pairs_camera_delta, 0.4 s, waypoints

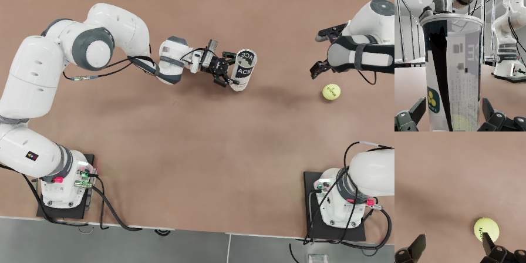R 491 -224 1042, -1 31 95, 94 -32 11, 84. L 187 -237 1106, 95 30 -8, -31 90 -31, 85. Camera 1071, 1 -31 -95

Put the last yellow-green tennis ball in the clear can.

R: position x=+89 y=+30 z=+45 rotation rx=-0.3 ry=+3.8 rz=+14.4 grip=+1 | L: position x=+0 y=+0 z=-1 rotation rx=+0.5 ry=-0.1 rz=+0.2
